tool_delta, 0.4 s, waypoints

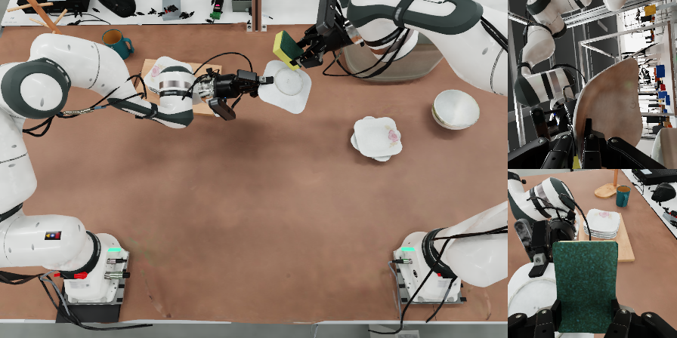R 113 707 630, -72 68 13, 17 0 98, 54. L 40 742 562, 92 -36 -14, 37 92 10, 10. Camera 1032, -1 93 36, 100 1 0

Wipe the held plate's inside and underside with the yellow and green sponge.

R511557504502495499459 L503499500501501516490
